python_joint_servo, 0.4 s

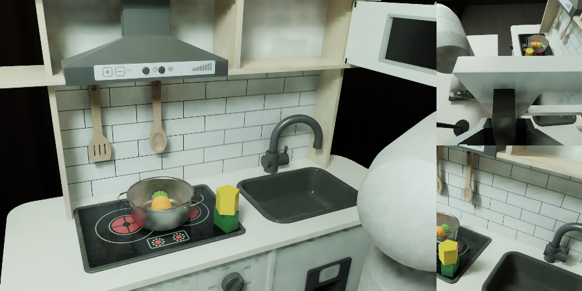R joints 23 -75 -56 -129 -21 70 -49, 169 -258 334, 5 55 -84, 100 -8 1, 13. Camera -196 347 397, 83 -40 -39, -42 -91 4
arm.servo_j([0.397, -1.309, -0.977, -2.248, -0.375, 1.219, -0.855])
arm.gripper.move(0.013)

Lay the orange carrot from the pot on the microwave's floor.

arm.servo_j([0.405, -1.288, -0.980, -2.229, -0.375, 1.199, -0.888])
arm.gripper.move(0.039)
